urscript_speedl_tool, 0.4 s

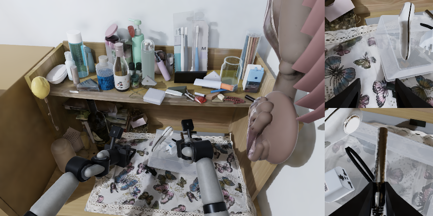R 111 694 561, -11 74 66, 99 0 16, 15. L -116 669 517, 50 53 69, 86 -21 -46, 40. Camera 803, 1 65 76, 100 -2 0

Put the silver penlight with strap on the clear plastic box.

speedl(in_tool([-0.012, 0.000, 0.018, 0.00, 0.00, 0.00]), a=5) # right
rq_move(255) # right
speedl(in_tool([0.000, 0.000, 0.000, 0.00, 0.00, 0.00]), a=5) # left
rq_move(141) # left
